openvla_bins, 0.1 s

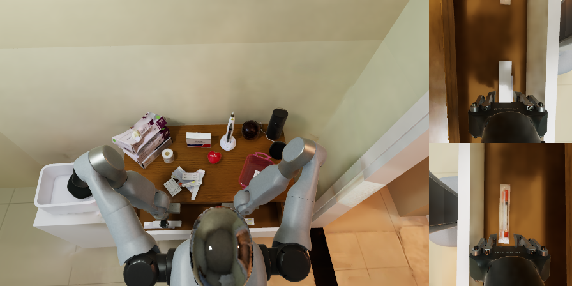R 86 408 1355, -15 53 84, -3 -85 53, 37. L -241 406 1341, -1 53 85, 3 85 -53, 40. Camera 1240, 1 -52 -85

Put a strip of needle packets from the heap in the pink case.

128 127 127 128 128 128 93 128 128 128 128 128 128 100
